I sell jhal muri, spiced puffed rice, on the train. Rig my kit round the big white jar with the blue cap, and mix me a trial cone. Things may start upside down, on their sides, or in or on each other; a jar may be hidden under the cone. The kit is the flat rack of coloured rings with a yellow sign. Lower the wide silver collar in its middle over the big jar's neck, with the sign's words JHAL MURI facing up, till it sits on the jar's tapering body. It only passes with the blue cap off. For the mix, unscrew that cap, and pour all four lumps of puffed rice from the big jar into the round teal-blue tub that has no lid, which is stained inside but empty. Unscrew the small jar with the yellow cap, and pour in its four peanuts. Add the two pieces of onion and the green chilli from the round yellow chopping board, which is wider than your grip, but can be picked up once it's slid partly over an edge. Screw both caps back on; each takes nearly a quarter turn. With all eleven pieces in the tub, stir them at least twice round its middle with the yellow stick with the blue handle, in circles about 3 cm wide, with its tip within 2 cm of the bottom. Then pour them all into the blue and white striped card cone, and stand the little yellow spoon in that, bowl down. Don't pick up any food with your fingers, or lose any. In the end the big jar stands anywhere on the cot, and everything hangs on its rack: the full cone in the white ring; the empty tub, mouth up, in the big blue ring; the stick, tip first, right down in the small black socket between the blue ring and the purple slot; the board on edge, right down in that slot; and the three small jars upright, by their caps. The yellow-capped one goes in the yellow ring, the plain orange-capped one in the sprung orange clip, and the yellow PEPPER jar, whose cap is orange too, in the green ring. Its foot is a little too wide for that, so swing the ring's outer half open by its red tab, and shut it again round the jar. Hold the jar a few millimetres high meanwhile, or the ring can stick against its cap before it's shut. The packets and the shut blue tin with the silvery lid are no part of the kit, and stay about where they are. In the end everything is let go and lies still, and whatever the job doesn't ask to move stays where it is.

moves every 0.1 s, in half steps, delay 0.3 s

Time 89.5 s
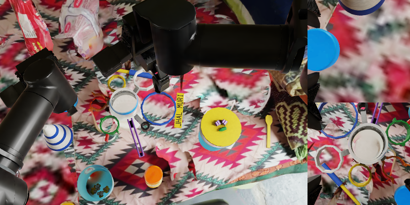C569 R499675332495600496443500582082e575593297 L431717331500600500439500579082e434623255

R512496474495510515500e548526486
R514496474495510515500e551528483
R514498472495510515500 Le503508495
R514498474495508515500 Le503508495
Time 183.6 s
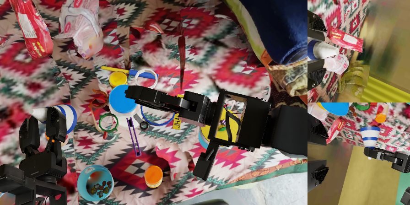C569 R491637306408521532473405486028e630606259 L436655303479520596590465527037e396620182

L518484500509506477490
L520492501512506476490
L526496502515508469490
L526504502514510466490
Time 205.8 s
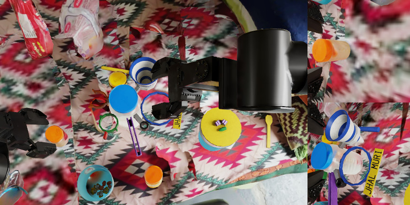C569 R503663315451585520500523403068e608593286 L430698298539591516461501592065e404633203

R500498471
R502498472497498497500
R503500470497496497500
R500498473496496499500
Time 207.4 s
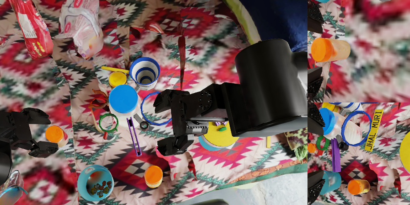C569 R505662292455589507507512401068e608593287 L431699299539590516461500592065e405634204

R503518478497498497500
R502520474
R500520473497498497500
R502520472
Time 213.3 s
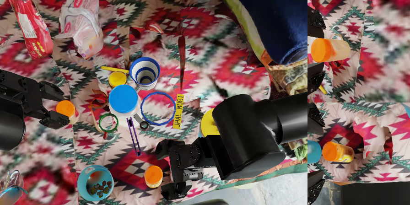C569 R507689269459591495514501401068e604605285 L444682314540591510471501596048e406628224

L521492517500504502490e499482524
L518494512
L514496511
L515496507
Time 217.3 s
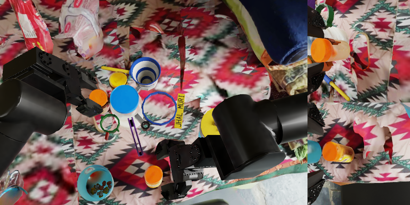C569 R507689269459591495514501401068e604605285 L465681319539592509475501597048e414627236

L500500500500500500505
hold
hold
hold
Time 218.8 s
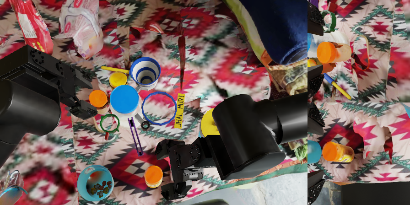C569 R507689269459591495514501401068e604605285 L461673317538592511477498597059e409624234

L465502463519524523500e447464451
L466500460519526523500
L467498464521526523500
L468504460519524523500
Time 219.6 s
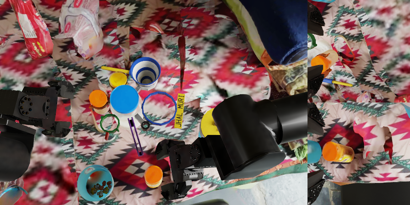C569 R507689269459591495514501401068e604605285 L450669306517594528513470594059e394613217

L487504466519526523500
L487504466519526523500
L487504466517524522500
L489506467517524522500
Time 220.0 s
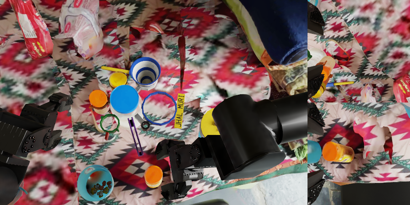C569 R507689269459591495514501401068e604605285 L446669300507591542538459583059e389607207

L494504470517526522500
L499506469517526522500
L508504475519524523500
L512506474517524522500
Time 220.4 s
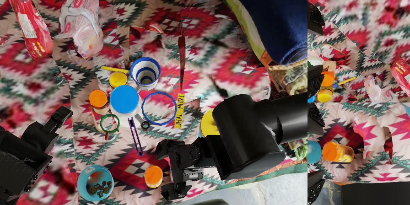C569 R507689269459591495514501401068e604605285 L444668295502585553556455570059e386602199

L519506478517526522500
L517506479517524522500
L519506478518524520500
L519506478517526522500
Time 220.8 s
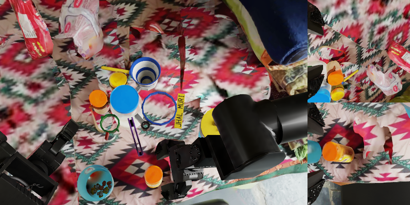C569 R507689269459591495514501401068e604605285 L447668291500575566577458548059e385599194

L521510480517526522500
L524512483517524522500
L526520483517524522500
L534522485518524520500
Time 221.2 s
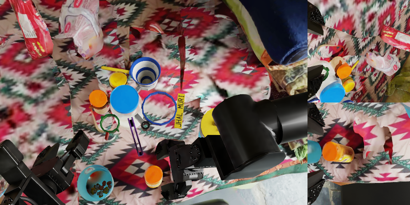C569 R507689269459591495514501401068e604605285 L452668288502564577590465527059e386600191

L538528488518524520500
L541528489519526523500
L537526490518524520500
L531524491513518517500
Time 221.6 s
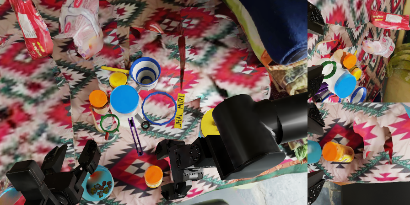C569 R507689269459591495514501401068e604605285 L458671287507553585597478506059e387604190

L524520493510514512500
L513510495506508508500
L509510496505508507500
L511510496506508508500
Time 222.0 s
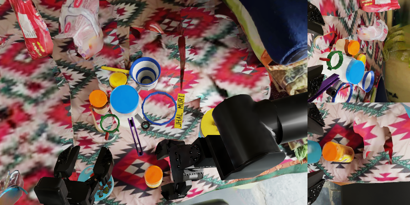C569 R507689269459591495514501401068e604605285 L465675285513544589599491490059e389609191

L513510497506508508500
L513510495505508507500
L513510497505508507500
L511510496506508508500
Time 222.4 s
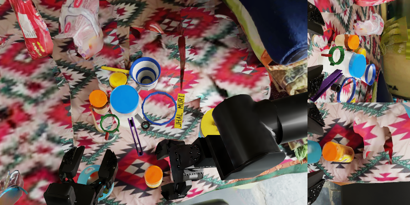C569 R507689269459591495514501401068e604605285 L467676285516541590599496485059e390611191

L507506497503506505500
L502506498
hold
hold
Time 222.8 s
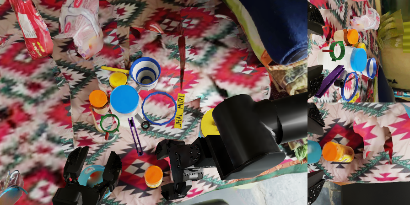C569 R507689269459591495514501401068e604605285 L469677284519538590598502479059e390612191

hold
R494510501 L498500500500498500463
R488520499 L498500500500500500463
R486526497 L500500500500500500469
R488526499 L498500500500500500486
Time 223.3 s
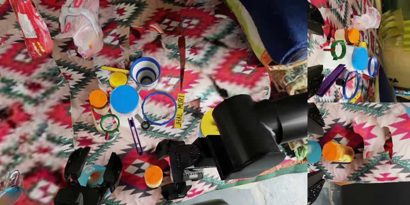C569 R506689269459591496514501401068e604606285 L469678284519539590598502479056e390612191

R490524500
R492520498 L500504508
R495516497 L501510515
R497512497 L502510517
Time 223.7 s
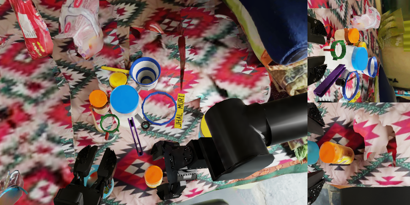C569 R503694270459591496514502401068e601608285 L470677284519539590598501479022e391613191

R497512497 L502508517
R496510499 L500506516
R496510499 L501504515
R496508499 L501504515
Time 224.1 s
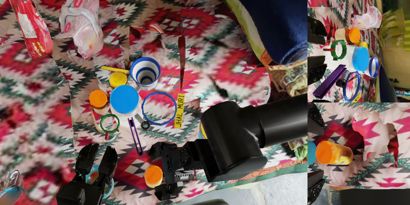C569 R502697269459591496514501401068e600610285 L470680286519539590598501479022e391615192

R497508497 L501504513502498500500
R498508498 L499504512
R500504498 L501502506
R500502498 L500500508
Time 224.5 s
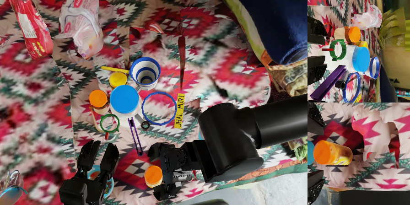C569 R501699269459591496514501401068e599611285 L471681289518539590598501480022e392616194

L500502510
L499502512
L500504510
L502502511
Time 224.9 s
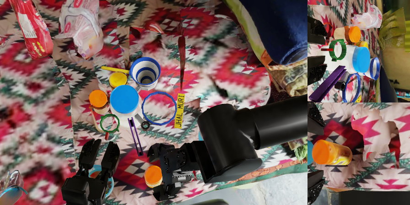C569 R501699269459591496514501401068e599611285 L471682290518538591598502480022e393618194

L500504510
L499504512
L499504512
L502500511
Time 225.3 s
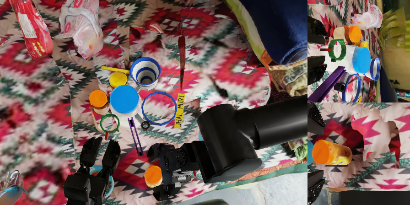C569 R501699269459591496514501401068e599611285 L471683291518538591598502480022e394619195

L501500506
hold
hold
hold
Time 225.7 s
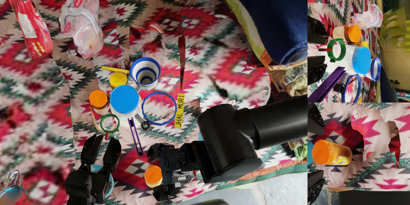C569 R501699269459591496514501401068e599611285 L471684293518538591598502480022e394620196

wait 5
R500500500498500500460 L500500500500500500478
R500500500498500500460 L500500500500500500478
R499500504500500500460 L500500500500500500485
R499500504502500500460 L500500500500500500495
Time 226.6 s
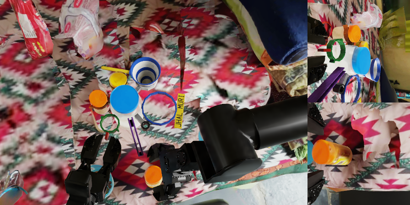C569 R501699269460591495514500401063e599611285 L471684293518538591598502480016e394620196

R500500502502500500460 L500500500500500500495
R500500502500500500460 L500500500500500500495
R500498502
R499498504
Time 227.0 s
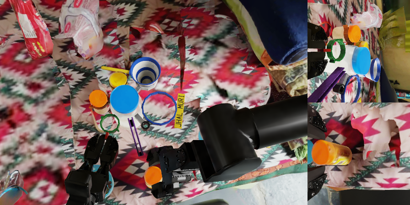C569 R501700269460591495514500401051e599611285 L471684293518538591598502480006e394620196

R502500502
R502500502
R500488502 L496498499500508500495
R500476502 L492498498500516500495
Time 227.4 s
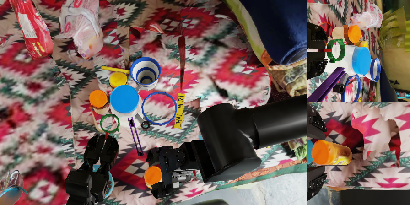C569 R501700269460591494514500401051e599611285 L471684293518538591598502480006e394619196

R498468508 L486498499500518500495
R499472512 L485498501500512500495
R500476510 L487498501500512502495
R501476506 L487498501500512502495
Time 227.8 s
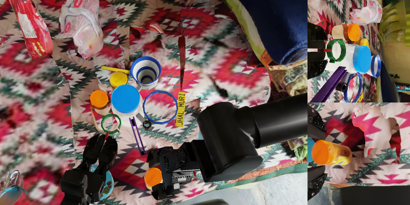C569 R501696268460591493514499401051e599610286 L471684293527538588596501471006e392616195

R498476508 L487498501500512500495
R498476508 L487500501500512500495
R500478508 L490498500502510502495
R500486508 L492498500
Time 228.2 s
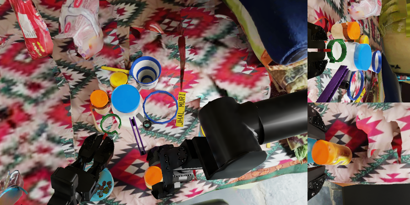C569 R501693268460591493514499401051e599609286 L470684293534539586593501463006e390613195

R500488508 L492498500500506500495
R501486506 L491498502500508500495
R498484508 L489498502502506500495
R498486508 L491498502502506500495
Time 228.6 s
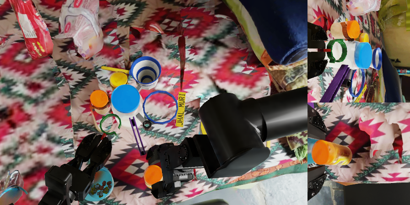C569 R501690268460591493514499401051e599607287 L469684292539539583590501457006e389611194

R501486506 L491498502500506502495
R501486506 L491498502500506502495
R501486506 L491498502502506500495
R498486508 L492500500502506500495
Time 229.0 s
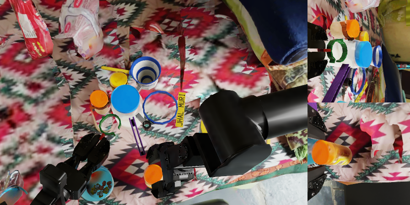C569 R501687268460591493514499401051e599606287 L468684293544539581588501452006e389609194

R499486506 L492498500500506502495
R498488508 L493498503
R499494506 L491498502500508500495
R501496506 L487498501502514500495
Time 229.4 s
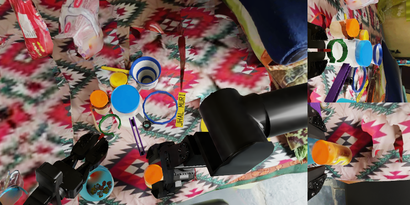C569 R501686268460591493514499401051e599606288 L467684293548539579586501448006e388608194

R501496504 L485498503502518502495
R499496504 L487498503500514502495
R499498506 L489498504
R501498506 L491498502
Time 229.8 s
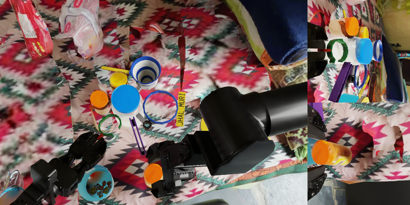C569 R501685268460591494514499401051e599605288 L467684292554539575581500441006e388607194

R501498506 L493500503
R501498506 L493500503
R499498506 L493498503
R501498504 L494498501
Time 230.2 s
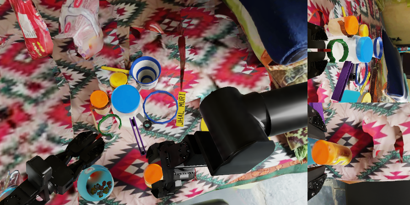C569 R501685269460591494514499401051e599605288 L466684293557539572578500438006e387606194

R501498504 L494500501
R499498504 L494500501
R501498504 L496498501
R501498504 L496498501
R499498504 L496500501
R501498504 L494500501
R501498504 L496498501
R499498504 L496498501
R501498504 L496500501
R501498504 L496500501
R501498504 L496498501
R501498504 L496498501
R501498504 L496500501
R499498504 L496500501
R499498504 L496498501
L496498501
L496500501
L496500501
L496498501
L496498501
L496500501
L496500501
R490492500500498500490 L493498503502500500514
R482484498 L493498503502502502514
R475480501502496502490 L496500501502502502512
R475482501502496500490 L496500501502502502505
R476482499500496500490 L496500499
R476480499500496500490 L496500499502502502500
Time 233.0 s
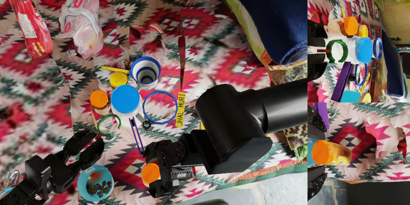C569 R499682269459591494515500401051e596604289 L465683293558539572578501437017e387605194

R477480501500496500490 L496500499
R482486500 L496500501
R484488500500496500490 L494500501503502505500
R480486498e478478514 L493500503503504507500
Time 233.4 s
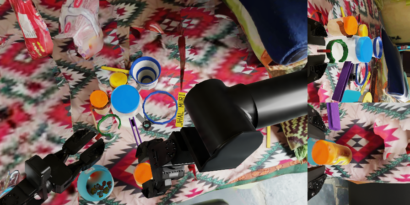C569 R495679268460591493518500402051e591603291 L465683293558539571577502436018e387605194

R476480499502496500490e474474515 L491500502503506507500
R477482501502496500490 L491500502505506505500
R478482499500496500490 L491502502505504505500
R476482499500496500490 L494502501503504505500
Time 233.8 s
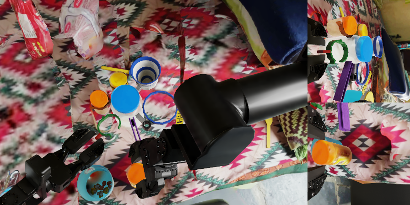C569 R490675268460591492521500402051e586600294 L465683293559540570575505434018e387605195

R475480501500496502490 L494500501503506505500
R484488498 L493500503501504504500
R484490500500496500490e482478508 L493500505503504507500
R478488499e474474508 L491498504505506507500
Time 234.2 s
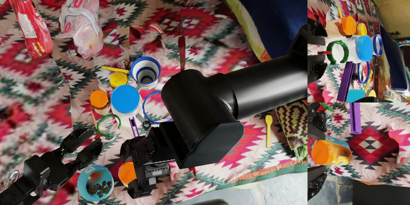C569 R485671267460591490524500403051e581597296 L464684294561539569572509431018e387605195

R473484502500494500490 L489498504505508507500
R473486500 L489500504505508507500
R473486500502494500490 L489500504505506507500
R473486500 L489500504505506507500
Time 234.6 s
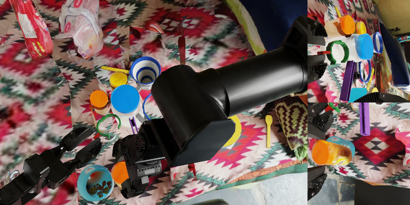C569 R481669267460591489527500404051e576594297 L463683294562540567568513428018e387605195

R475486501500496500490 L491500504505508507500
R473490500500494500490 L488500506505508507500
R470494504500492500490 L488500506505508507500
R470494504500492500490e473478502 L490498506503508505500
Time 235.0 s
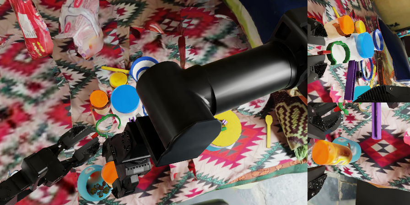C569 R477667267460591488530500405051e572592297 L462683295564541565564517426018e387604196

R472496504500492500490e473476502 L492498506503510505500
R470496504500492500490 L492498506503510505500
R470496504500494500490 L492498508503508505500
R475496503500494500490 L494500507503508503500
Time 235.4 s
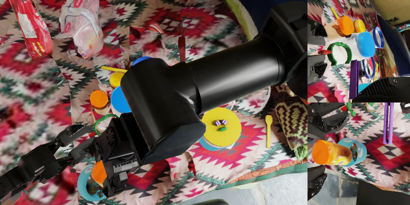C569 R470665267461591485536500407051e565589298 L460684295567543561558522422018e387604197

R476500505500492500490 L494500507503510503500
R474502508500490500490 L492500508502512502500
R473502512500488500490 L489498512502514502500
R473502512500488502490 L489498512502514502500
